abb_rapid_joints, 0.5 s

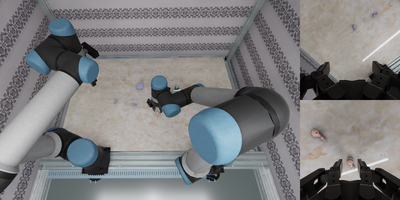R joints -157 -87 138 -141 -90 44, 286 -37 44, 0 0 -100, -34 -94 0, 31. L joints -204 -116 116 -88 -89 17, 328 311 306, -2 2 -100, -66 -75 0, 85. Camera -155 -2 951, 49 1 -87, 0 -100 -2
T_ROB_R: MoveAbsJ [-156.7,-86.7,137.8,-141.1,-90.0,43.5], vmax, fine, tool0;
T_ROB_R: g_MoveTo 31.3;
T_ROB_L: MoveAbsJ [-204.2,-116.1,115.9,-88.1,-89.3,17.4], vmax, fine, tool0;
T_ROB_L: g_MoveTo 84.9;

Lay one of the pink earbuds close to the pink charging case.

T_ROB_R: MoveAbsJ [-156.6,-83.2,139.1,-146.0,-90.0,43.9], vmax, fine, tool0;
T_ROB_R: g_MoveTo 20.5;
